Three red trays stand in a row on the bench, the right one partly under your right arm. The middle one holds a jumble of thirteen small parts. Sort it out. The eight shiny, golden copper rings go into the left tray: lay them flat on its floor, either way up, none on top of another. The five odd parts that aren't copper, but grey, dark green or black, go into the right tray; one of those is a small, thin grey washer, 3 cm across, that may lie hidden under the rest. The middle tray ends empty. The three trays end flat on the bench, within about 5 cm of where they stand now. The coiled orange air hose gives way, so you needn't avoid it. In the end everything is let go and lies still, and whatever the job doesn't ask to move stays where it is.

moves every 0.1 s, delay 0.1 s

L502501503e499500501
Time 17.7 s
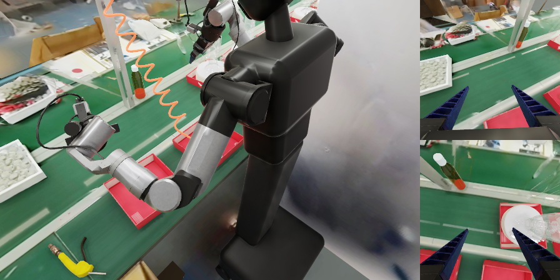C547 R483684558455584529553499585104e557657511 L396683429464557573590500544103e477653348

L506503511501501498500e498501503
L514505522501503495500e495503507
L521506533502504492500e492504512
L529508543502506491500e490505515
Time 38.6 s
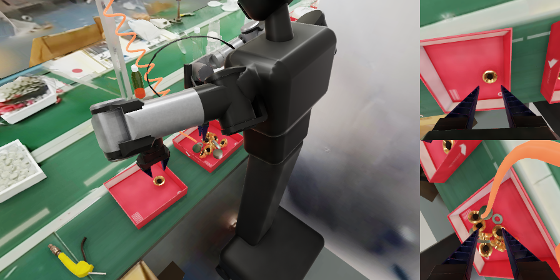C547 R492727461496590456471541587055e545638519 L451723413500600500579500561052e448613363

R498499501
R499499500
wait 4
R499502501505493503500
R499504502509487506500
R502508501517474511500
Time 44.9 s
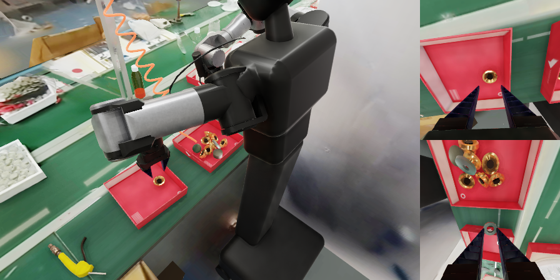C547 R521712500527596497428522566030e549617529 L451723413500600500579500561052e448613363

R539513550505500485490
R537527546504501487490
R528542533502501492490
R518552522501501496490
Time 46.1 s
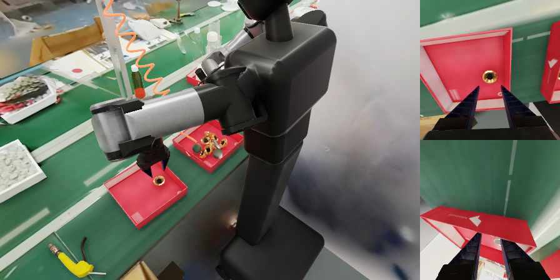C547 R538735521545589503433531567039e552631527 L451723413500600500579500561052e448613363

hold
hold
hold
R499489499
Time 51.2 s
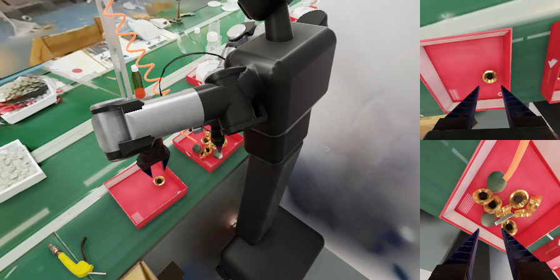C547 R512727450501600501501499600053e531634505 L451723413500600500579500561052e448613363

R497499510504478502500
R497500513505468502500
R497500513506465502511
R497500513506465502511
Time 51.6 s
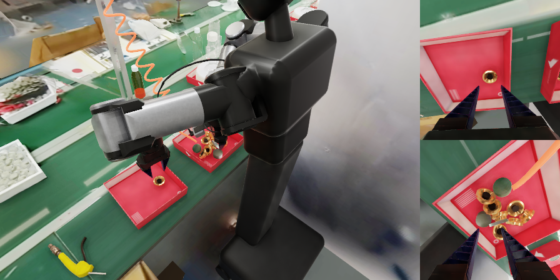C547 R510727454496600507460492591056e529631504 L451723413500600500579500561052e448613363

R498500511504475502507
R499500509502486501500
R500500505501494500500e503503504
R500500502e503505502
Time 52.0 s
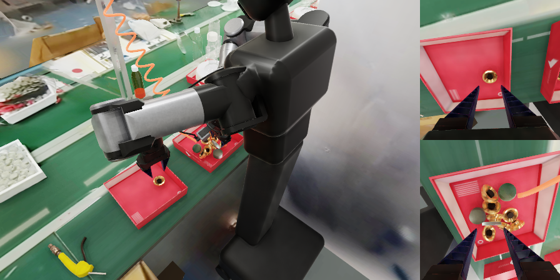C547 R509727458492599510438487578063e528628504 L451723413500600500579500561052e448613363

hold
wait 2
R500502501
R499504501
R499505502
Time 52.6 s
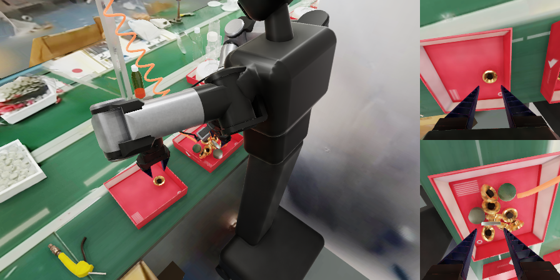C547 R509727458492599509438488578063e529630504 L451723413500600500579500561052e448613363

R499506502
R500506501e505512501
R500506501e506513501
R500506500
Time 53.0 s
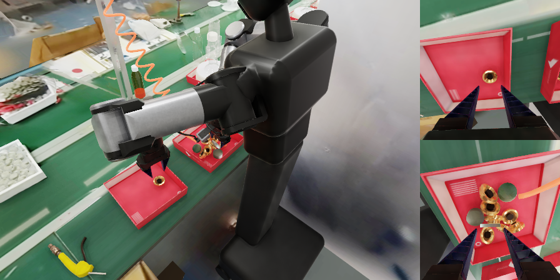C547 R509730458492599509438488578063e530632504 L451723413500600500579500561052e448613363

R499505502
R499506501
R500506501
R500504501e505510500
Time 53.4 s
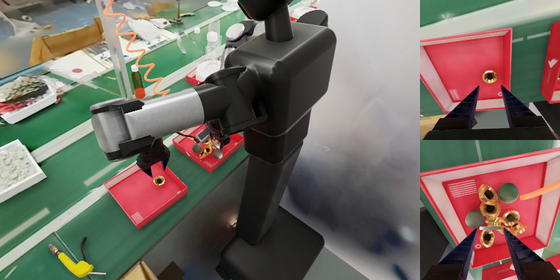C547 R509731458492599509439488578063e531634505 L451723413500600500579500561052e448613363

R500502501500500500476e506510501
R500501500500501500476
R500501500500500500486
R500501500500500500490
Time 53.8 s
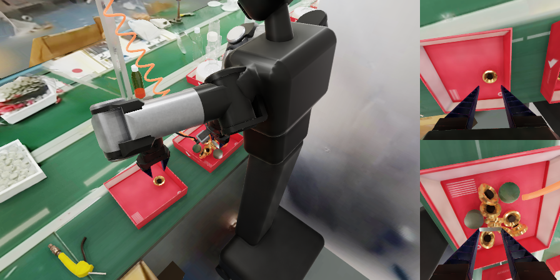C547 R509732459492599509438488578050e532636505 L451723413500600500579500561052e448613363

R500500500500500500490
R500500500500500500490
R500489500
R500479500
R499473499
R499473499
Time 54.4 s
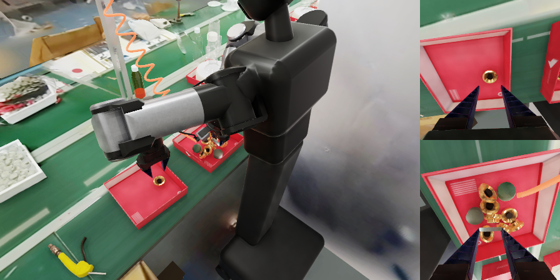C547 R509725459493599510439488578050e531634506 L451723413500600500579500561052e448613363

R499484499
R499495500
hold
hold
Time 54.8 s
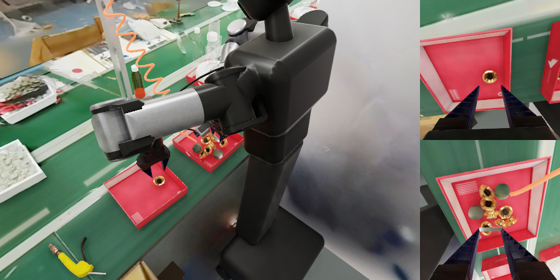C547 R509721459492599509438488578050e532630509 L451723413500600500579500561052e448613363

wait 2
R506498508
R511496516501500499490
R522494532503498494490
R531492544505497490490
R535493552506497489490
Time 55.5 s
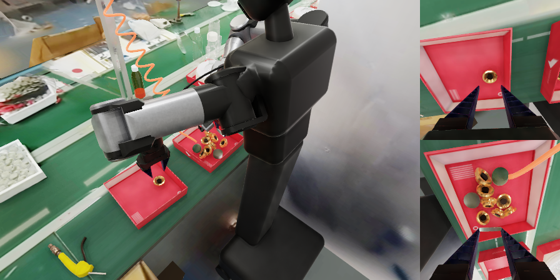C547 R517719471500599513436490576050e536627515 L451723413500600500579500561052e448613363

R537494552506496488490
R538498553507496487490
R537501553507496487490
R537509552506496488490 L508496507499499499500
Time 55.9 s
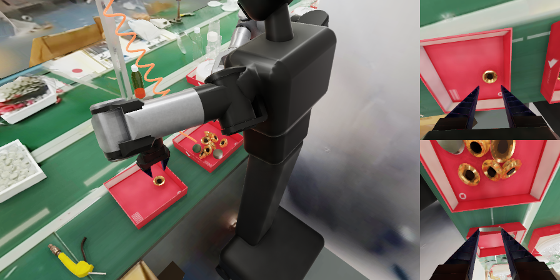C547 R533718493517596523430496571050e544623524 L451723413500600500579500561052e447613364

R536514552506497489490 L516492513499498499500
R531528543505499491490 L535493531499491495500
R525538534503499494490e524528506 L548496540497483492500
R516533519501500497490e522531502 L553499547497481491505
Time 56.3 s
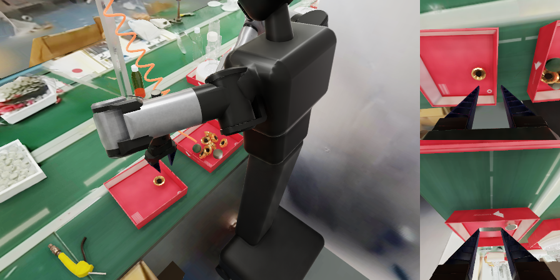C547 R546730512528591530426500567050e552626529 L467721425509600497565497576053e446620374

R509524506 L552502545496479491505
R500513500 L552504545495477490500
R501506500 L552505545495477490500
R500503500500500500514e509511500 L552507545495477491500
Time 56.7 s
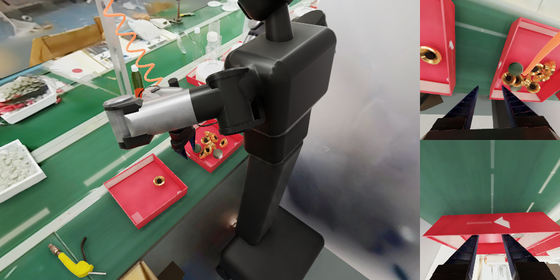C547 R547734513528591529427500568050e557632529 L486722441522597495538496592057e447631389

R501502500500500500510e510512500 L553508545496477491500
R498497504499503499506 L552510543496479491500
R494491510499504498500 L552512542496481491500
R486480523496513493500 L539513530498489495500
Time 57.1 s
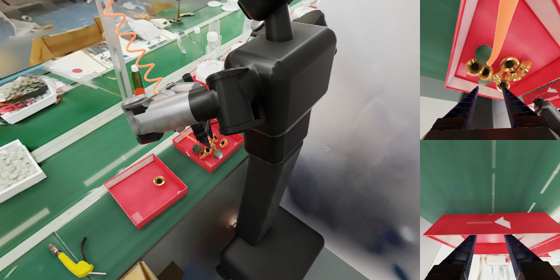C547 R546733514531591527429503570059e558633529 L509726459536593498507500600057e453642403

R482471531492522488500 L525512518500496498500
R474469540492527488500 L512508506
R476472539491528486500 L505503501
R481486529495520491500
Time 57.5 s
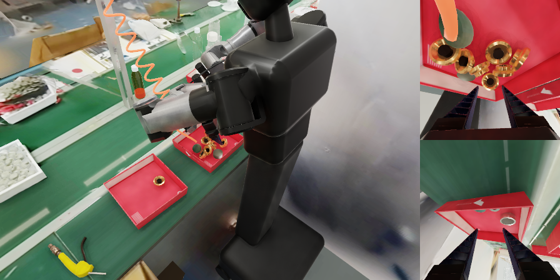C547 R540721527554584501457527586059e553628528 L515729464538593499503499600057e457646409

R487497520498512496500e475504482
R495501510500505498500e487501490
R499500506
hold
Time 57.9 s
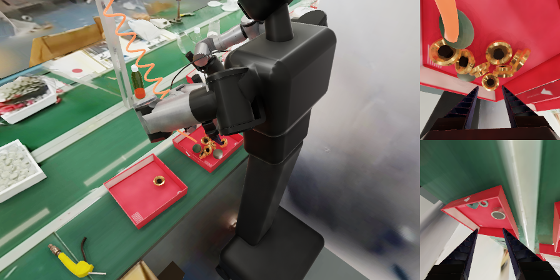C547 R536720532557582493467530590059e546630524 L515729464538593499503500600057e457646409

hold
hold
L501503500
L502505500
L503506500
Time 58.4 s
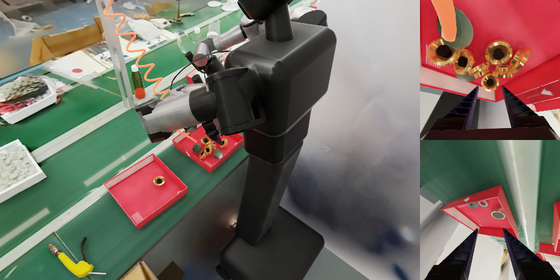C547 R536720532557582494467530590059e546630523 L515730464538593499503500600057e457647409

L502506500
L501505500
L502505500
L503505500
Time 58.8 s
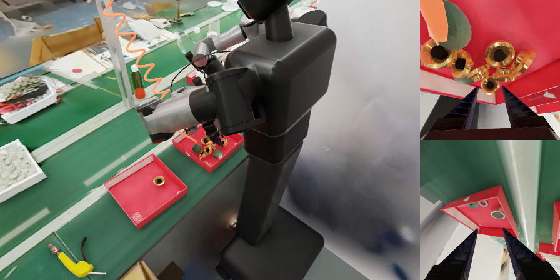C547 R536720532557582494467530590059e546630523 L516733464538593499503500600057e458648409

L503506499
L502506499
L502505500
L501502500500501500476
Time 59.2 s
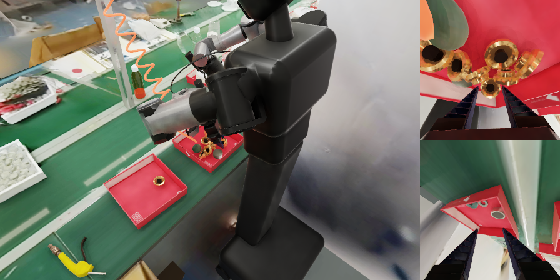C547 R536720532557582494467530590059e546630523 L517735464538593499503500600052e459649409

L500501500500501500476
L499500500500500500486
L500500500499500500490
L500500500499500501490
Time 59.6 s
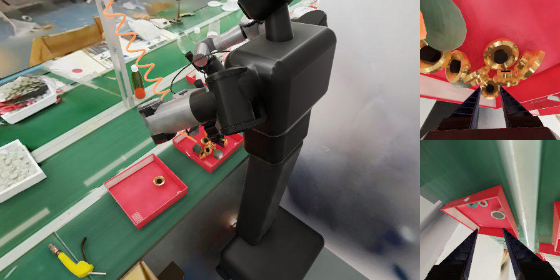C547 R536720532557582494467530590059e546630523 L517735464538592499503500600044e460649410

L500500500500500501490
L500488499
L499477499
L498470502
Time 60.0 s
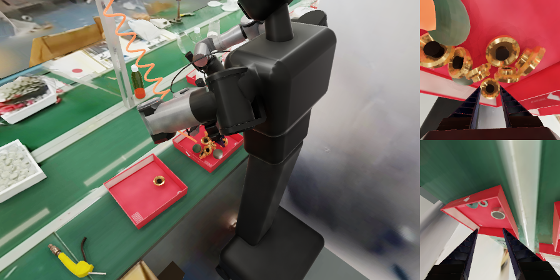C547 R536720532557582494467530590059e546630523 L518731463537593498503501600044e459648410

L499470502
L499482501
L499494501
L498499500
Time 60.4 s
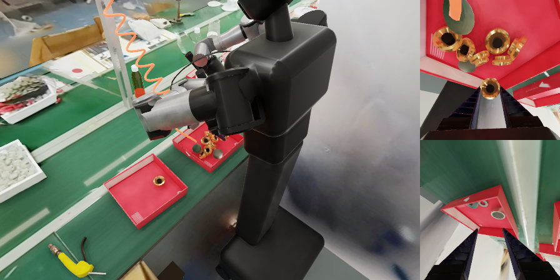C547 R536720532557582494467530590059e546630523 L518724464537593499503500600044e456644409

L498499500
hold
L499499500
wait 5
L491492497
L483485494
R496498492500501501500 L462482485504510505490
R491495485500502501500 L448482476508519510490
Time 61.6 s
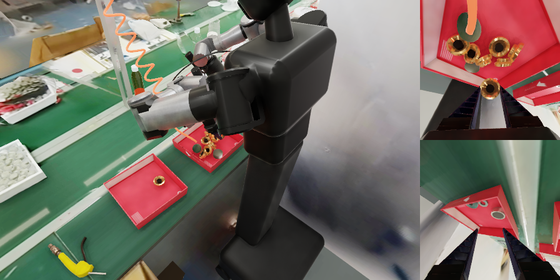C547 R536720531557582494468529590059e545629523 L509719460535594498510498599044e452639404

R484496464503511503500 L440487471510524514490
R479499447506520505500e494489499 L441491469511528515490
R478502439507524507500e496488501 L441496467512530516490
R481502443510526506500 L441499467512531517490
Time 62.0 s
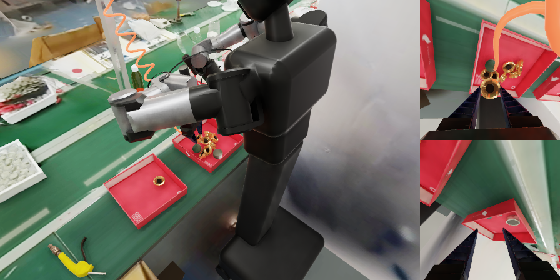C547 R528721509547587486499517599059e544627523 L479714447510599507556488582044e446625385

R483504440508527507500 L443505465512531516490
R481504439508528508500 L443508466512530516490
R482505438508529507500 L445515464510528515490
R483507437509529508500 L447521465510527514490
